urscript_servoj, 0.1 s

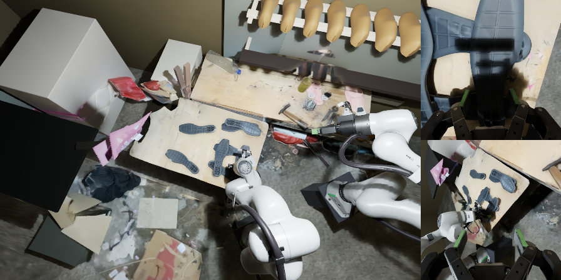R joints 15 -46 -7 -155 39 133 -3, 401 -155 392, 36 60 -72, -1 -77 -64, 86. L joints -7 9 -7 -155 -10 168 35, 403 204 26, 5 -7 -100, -61 -79 3, 70. Camera 380 416 1349, 20 -10 -98, -43 -90 0
servoj([0.2591, -0.7954, -0.1205, -2.6989, 0.6865, 2.3215, -0.0443]) # right
rq_move(0) # right
servoj([-0.1206, 0.1567, -0.1200, -2.7121, -0.1790, 2.9248, 0.6184]) # left
rq_move(48) # left

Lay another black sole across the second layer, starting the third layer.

rq_move(1) # right
servoj([-0.1422, 0.0571, -0.0991, -2.6879, -0.1324, 2.7994, 0.4680]) # left
rq_move(33) # left
